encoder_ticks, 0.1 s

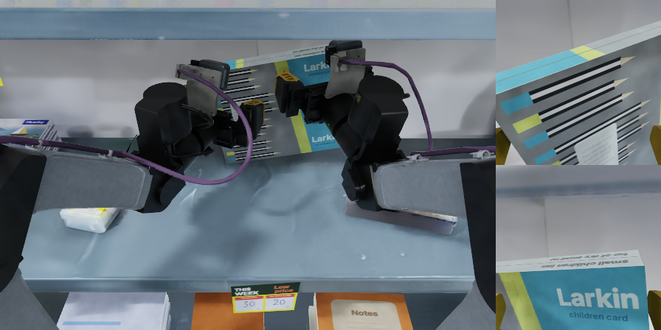R joints 14 79 42 51 -4 -1, 417 -112 205, 92 31 24, 31 -95 4, 93. L joints -27 83 45 41 -1 2, 411 31 159, 90 -42 5, -42 -91 -2, 93. Camera -253 -3 510, 80 0 -60, 0 -100 0
2211,2943,2530,2623,2001,2035,93,1746,2988,2563,2510,2031,2066,93

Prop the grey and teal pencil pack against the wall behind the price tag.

2212,2946,2521,2571,1956,2027,93,1751,3006,2569,2565,2016,2085,93
